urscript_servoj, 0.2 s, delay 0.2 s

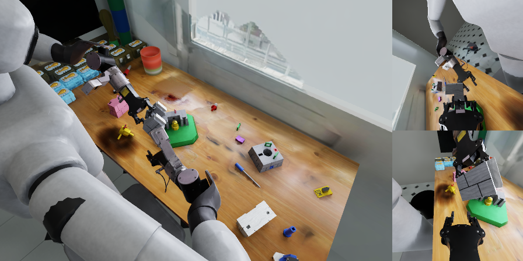R joints 53 75 -101 -122 44 -10 17, 253 -51 89, 17 89 -41, 98 -18 1, 42. L joints -64 67 82 -123 -17 -11 -37, 288 12 188, -1 -86 -51, -67 39 -64, 32. Camera 49 -447 735, 45 43 -78, 69 -73 0
servoj([0.9187, 1.3037, -1.7587, -2.1248, 0.7610, -0.1708, 0.2891]) # right
rq_move(104) # right
servoj([-1.1158, 1.1678, 1.4328, -2.1491, -0.3001, -0.1962, -0.6497]) # left
rq_move(141) # left

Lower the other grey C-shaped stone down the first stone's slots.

servoj([0.9029, 1.2822, -1.7660, -2.1233, 0.7541, -0.1670, 0.2685]) # right
rq_move(102) # right
servoj([-1.1082, 1.1767, 1.4297, -2.2236, -0.3976, 0.0570, -0.5689]) # left
rq_move(255) # left
